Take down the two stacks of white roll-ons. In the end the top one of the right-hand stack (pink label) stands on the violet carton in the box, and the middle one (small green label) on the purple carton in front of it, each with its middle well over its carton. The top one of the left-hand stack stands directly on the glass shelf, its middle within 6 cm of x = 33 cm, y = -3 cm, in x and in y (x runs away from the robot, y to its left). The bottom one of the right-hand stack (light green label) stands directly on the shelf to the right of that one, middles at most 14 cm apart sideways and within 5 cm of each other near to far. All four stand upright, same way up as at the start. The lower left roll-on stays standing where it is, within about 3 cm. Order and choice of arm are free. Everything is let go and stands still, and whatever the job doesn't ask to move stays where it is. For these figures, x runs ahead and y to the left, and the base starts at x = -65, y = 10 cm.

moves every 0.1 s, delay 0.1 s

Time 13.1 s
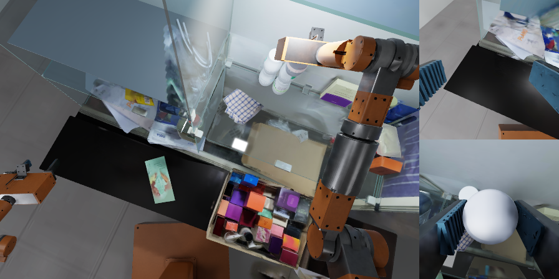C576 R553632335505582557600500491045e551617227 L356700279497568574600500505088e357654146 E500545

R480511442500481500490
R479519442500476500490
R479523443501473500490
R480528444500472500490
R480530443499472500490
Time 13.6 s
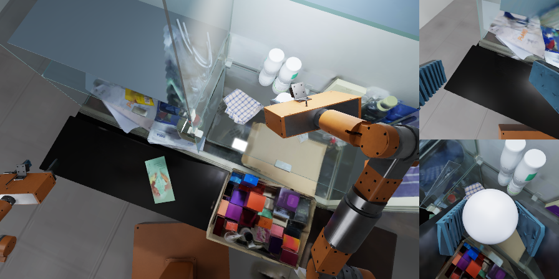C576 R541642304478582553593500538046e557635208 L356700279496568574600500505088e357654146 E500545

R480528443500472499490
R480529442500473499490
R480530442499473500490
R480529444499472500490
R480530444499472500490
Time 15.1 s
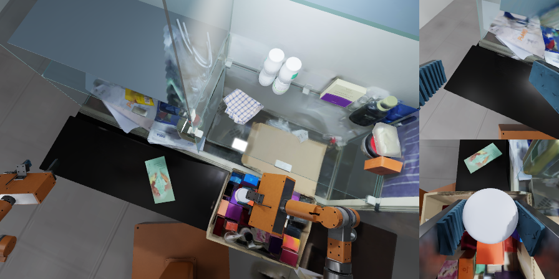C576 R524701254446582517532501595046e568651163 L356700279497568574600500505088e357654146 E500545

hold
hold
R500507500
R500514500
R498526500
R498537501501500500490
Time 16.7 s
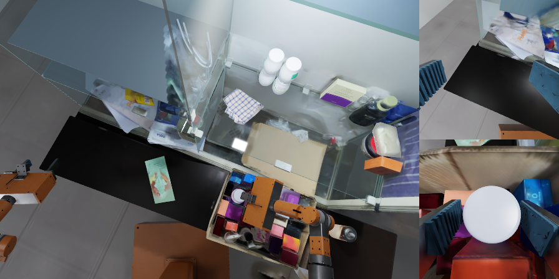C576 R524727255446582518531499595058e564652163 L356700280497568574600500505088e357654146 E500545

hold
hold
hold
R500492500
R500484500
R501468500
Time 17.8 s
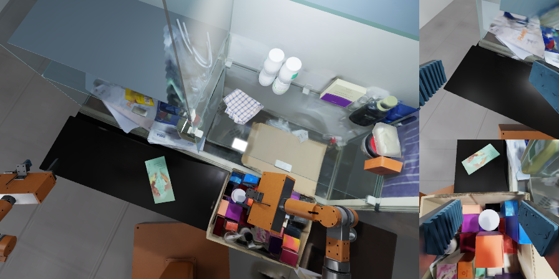C576 R525694258446582521538501593058e567651166 L356700280497568574600500505088e357654146 E500545

R521445530502515502500
R523448535502517502500
R524449538503519503500
R525450538503519503500
R529455542503518502500
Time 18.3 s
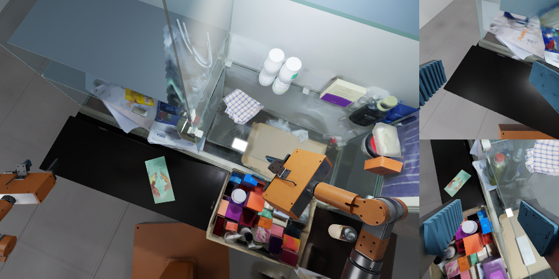C576 R537666276452578541566501575058e568647179 L356700280497568574600500505088e357654146 E500545

R530460545503518502500
R533466549503518502500
R535472552504518502500
R536476553504518502500
R536479554503517502500
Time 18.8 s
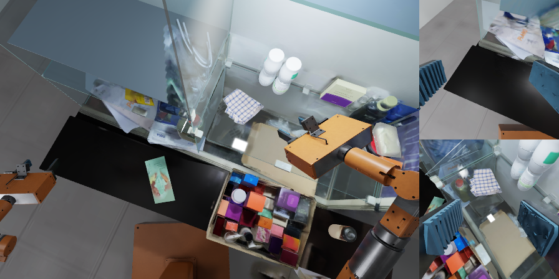C576 R555649303467573560588500548058e568641196 L356700280497568574600500505088e357654146 E500545

R530485551502514501500e504481532
R523490547502512501500e502482528
R511501545502508500500
R499511543501503500500
R493512530
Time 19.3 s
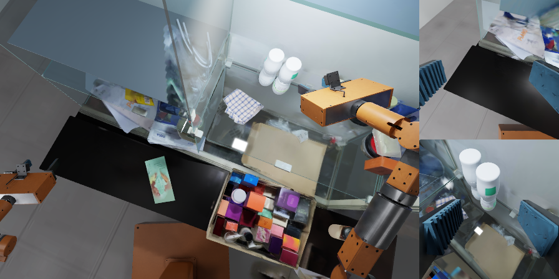C576 R564647329479571567595500531058e567632209 L356700280497568574600500505088e357654146 E500545

R494508519
R497505509
R499500502
hold
hold
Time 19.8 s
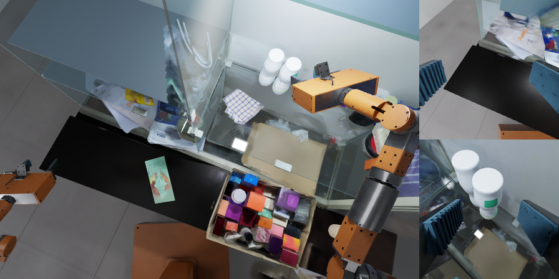C576 R563650334478571567595500531058e565629214 L356700279497568574600500505088e357654146 E500545

hold
R498503505
R496505510500501500500
R492508517
R490511523500501501500
R492510520
R495507515
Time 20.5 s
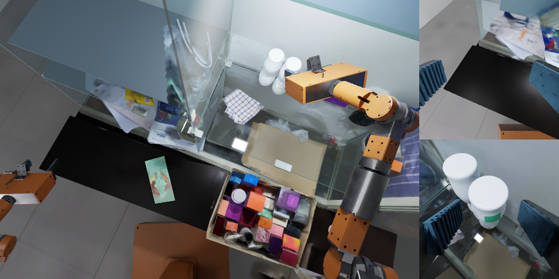C576 R559654343479570568596501529058e562626218 L356700280497568574600500505088e357654146 E500545

R496505511
R497504509
R499502505500500500460
R499500502500500500460
R499500500500500500460
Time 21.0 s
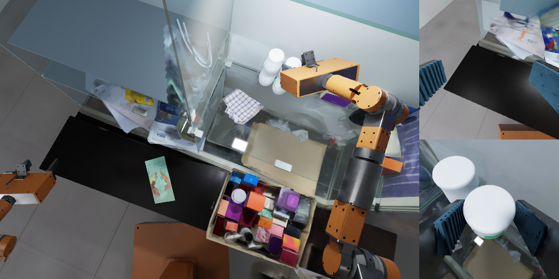C576 R558656347479570568596501529044e561624221 L356700280497568574600500505088e357654146 E500545

R500500500500500500460
R500500500500500500460
R500499500500500500460
R501493497
R500488494501501499490
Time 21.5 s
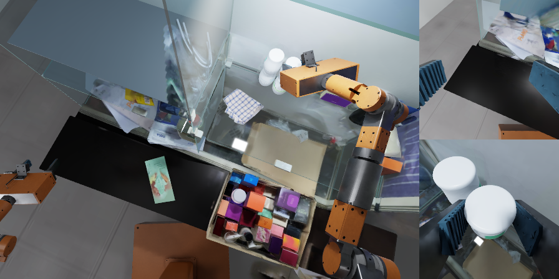C576 R558656346479571568596501529044e561624220 L356700280497568574600500505088e357654146 E500545

R498490483
R496494471500501500490
R493498457500503500490
R489500446500503500490
R483505440500504500490
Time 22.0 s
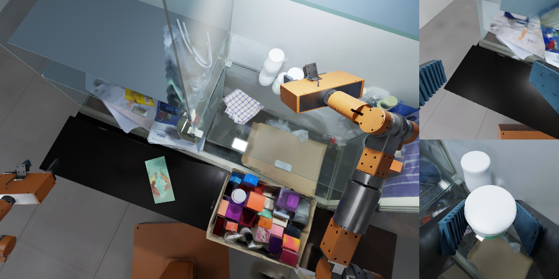C576 R555651328482570569597499526044e559635207 L356700279496568574600500505088e357654146 E500545

R480506440500505500490
R476509442499505500490
R474511442500506500490
R472511441500506500490
R473511441499506500490
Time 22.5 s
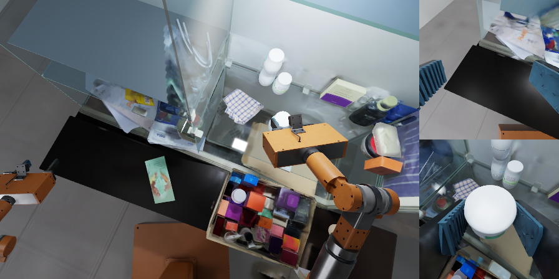C576 R544656296490570570599499515044e551649180 L356700279496568574600500505088e357654146 E500545

R472511441500506500490
R473511442500505500490
R473513441499505501490e478504437
R473512442499506501490
R474515441499506500490
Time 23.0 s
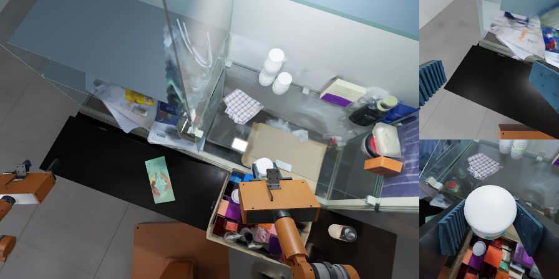C576 R532661265498570571600499503044e539652148 L356700279496568574600500505088e357654146 E500545

R473516443500506500490
R476528449499505501490
R479539457499503501490
R487551472
R493560482498501500490
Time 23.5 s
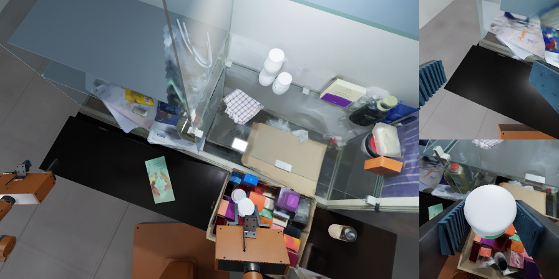C576 R522674244503569572600500496044e531646117 L356700279496568574600500505088e357654146 E500545

R498556491
R499549496
R500534498
R500522499
R500510500
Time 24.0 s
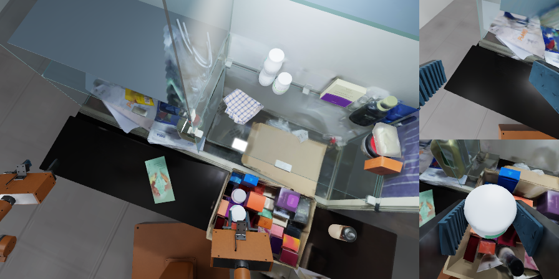C576 R521699240504571571600499495044e534644110 L356700279496568574600500505088e357654146 E500545

R500502499
hold
hold
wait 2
R501507500
R501514499
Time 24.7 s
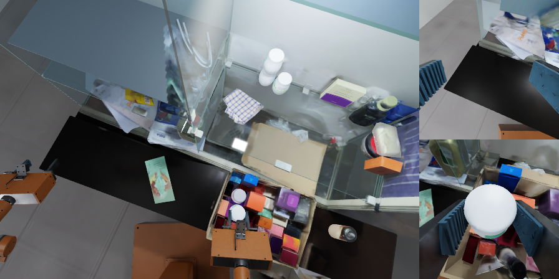C576 R521701240504570571600500495044e535644111 L356700279496568574600500505088e357654146 E500545

R502526498
R502537497
R501541498
R500540500
R500529500
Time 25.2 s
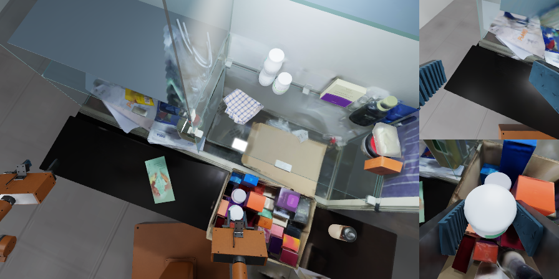C576 R521719239504570571600499495044e536645112 L356700279496568574600500505088e357654146 E500545

R500520499
R500513500
R500510499
R500505500500500501515
R501502501500500501515
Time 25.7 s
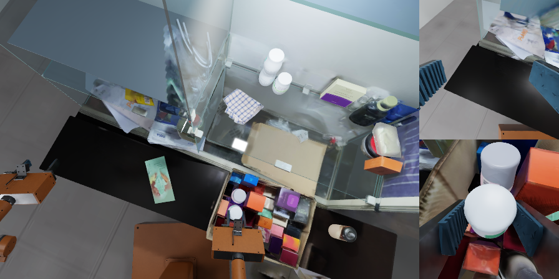C576 R521726239504570571600500495045e536646115 L356700279496568574600500505088e357654146 E500545

R500501500500500500513
R500500500
hold
hold
R500492500
R500485500
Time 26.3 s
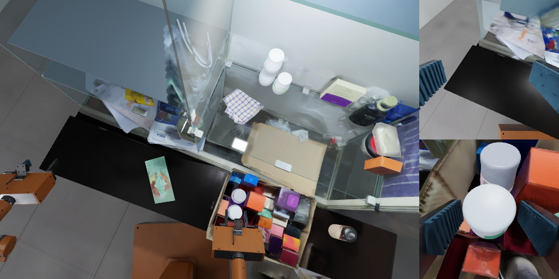C576 R522726239504571571600500495058e536646114 L356700279496568574600500505088e357654146 E500545

R500470500
R500457499
R501445505
R502439509500501500500
R504438520501502500500
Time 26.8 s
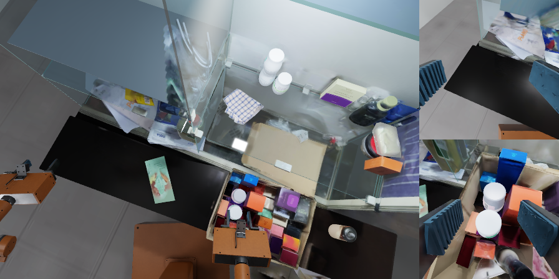C576 R523702241505571570600499494058e535646115 L356700279496568574600500505088e357654146 E500545

R505440528
R508446536502502500500
R510450542503503500500
R510450545502503500500
R510452546502503500500
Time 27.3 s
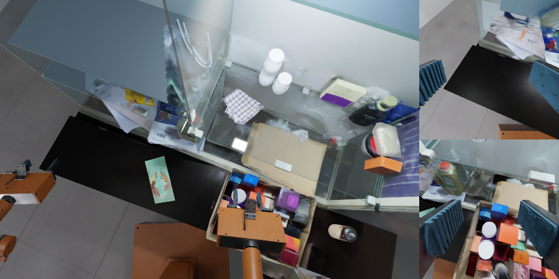C576 R526674259508570571599499490058e529649134 L356700279497568574600500505088e357654146 E500545

R511455550503503500500
R512457553502503500500
R513463556
R513469557502502500500
R515474561502503500500
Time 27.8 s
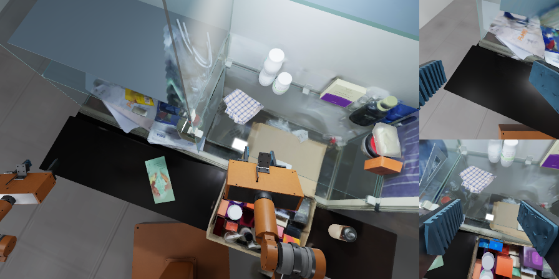C576 R531655284511568572599500485058e524650166 L356700280497568574600500505088e357654146 E500545

R515479562501503500500
R516481563501503500506
R515483561501502500506
R515489561501502499505
R516490563
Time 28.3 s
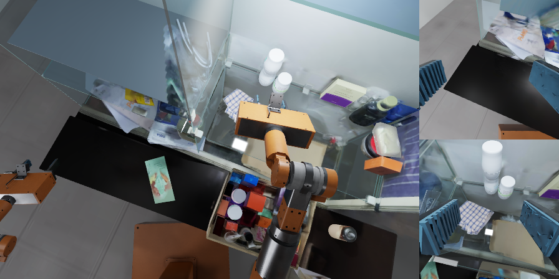C576 R538646320515567573598500480065e527639199 L356700280497568574600500505088e357654146 E500545

R513502552
R513510545
R508510530
R505508519
R503504509
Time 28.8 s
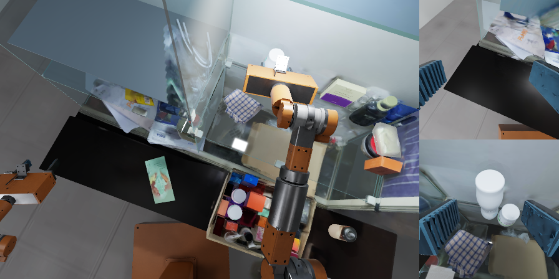C576 R543649340516567573598499480066e532630213 L356700280497568574600500505088e357654146 E500545

hold
hold
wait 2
R501502505500501501500
R503505510
R505509518500502500500
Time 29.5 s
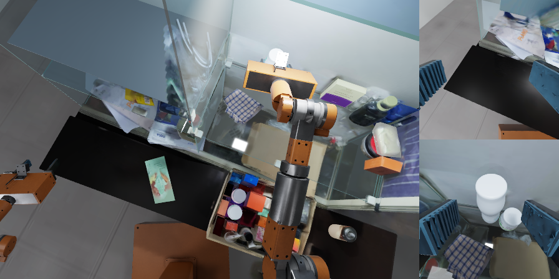C576 R543651344515567573598500479066e533628217 L356700279497568574600500505088e357654146 E500545

R508511525
R506509522
R505507515
R503505511
R503504509
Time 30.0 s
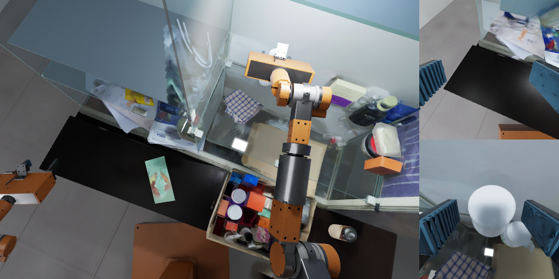C576 R546655354517567573597500478066e535622222 L356700280497568574600500505088e357654146 E500545

R502502505500500500460
R501501502500500500460
R500500501500500500460
R500499500500500500460
R500499500500501500460
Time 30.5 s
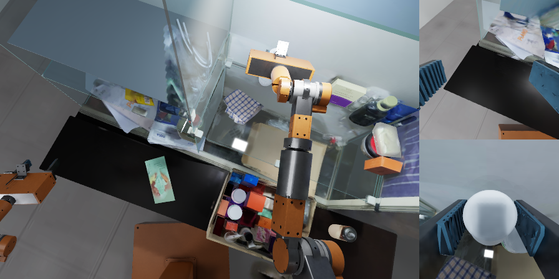C576 R546656355517567573597500478045e536621224 L356700280497568574600500505088e357654146 E500545

R500500500500500500460
hold
hold
hold
hold
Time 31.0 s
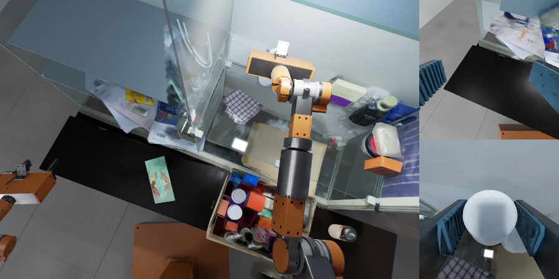C576 R546656355517567573597500477045e536622223 L356700280497568574600500505088e357654146 E500545

R500494497
R500488495
R504491485500497500490
R509495475500495500490
R515501461500495500490
R521502451500494500490
